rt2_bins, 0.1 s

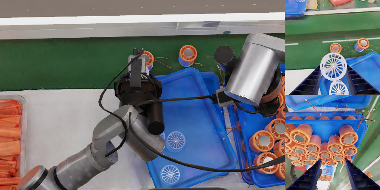R 380 -293 262, 4 -34 -94, 99 13 0, 57. L 474 30 179, 74 -4 -67, -5 -100 0, 53. Camera 141 29 1126, 28 -1 -96, -2 -100 0

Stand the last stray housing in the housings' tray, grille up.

0 128 128 128 128 128 128 111 115 113 128 128 128 128 160
